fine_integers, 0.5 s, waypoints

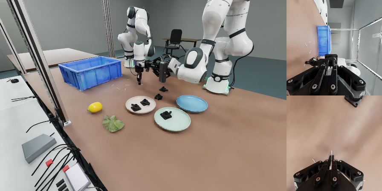R 323 -38 13, 0 0 -100, 83 56 0, 8. L 428 168 246, 1 -100 0, 0 0 100, 18. Camera 1082 696 479, -64 -59 -49, -67 74 0
32316,-3807,1280,-14652,-27766,-21,754,42762,16765,24625,15679,100,43,1787

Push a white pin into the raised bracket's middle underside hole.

32369,-4088,4772,-15353,-27390,-4,5,42775,16792,24554,15715,96,24,0
